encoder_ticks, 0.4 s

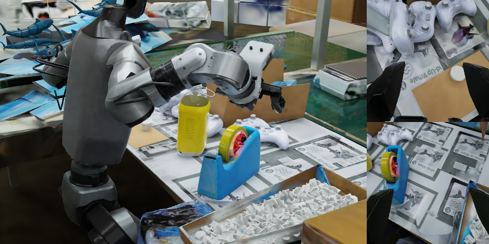R joints 37 -68 -81 -3 45 44 86, 174 -340 283, 68 45 -58, 51 -86 -7, 82. L joints 18 45 59 -35 -17 62 -73, 176 297 144, 65 -33 -68, -41 -91 5, 62. Camera -353 -1110 642, 40 83 -40, 90 -43 0
2472,1274,1131,2015,2558,2544,3024,82,2253,2559,2720,1645,1852,2757,1219,62

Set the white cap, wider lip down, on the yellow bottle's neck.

2472,1274,1131,2015,2558,2544,3024,82,2259,2597,2615,1682,1891,2682,1231,61
